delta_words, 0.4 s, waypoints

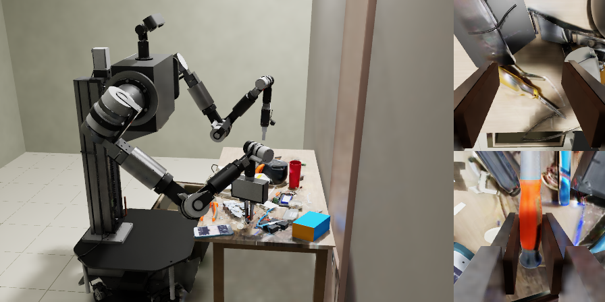R 89 864 1602, 0 100 0, 87 0 -50, 13. L 192 733 2228, -5 100 -1, -11 -2 -99, 39. Camera 913, 0 34 94, 100 0 0

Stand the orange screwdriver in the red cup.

R right 1 up 6 tipaway 0 close 4 L up 11 near 1 tipaway 0 close 2
